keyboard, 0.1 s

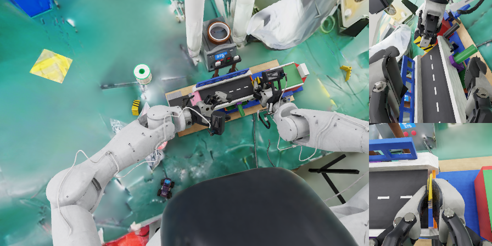R 274 922 365, -35 48 80, 94 16 31, 4. L 150 850 250, 93 22 29, 6 70 -72, 70. Camera 1044, 0 98 22, 100 0 0

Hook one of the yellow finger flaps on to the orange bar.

R> d2 f1 w1 k1 j4 x4
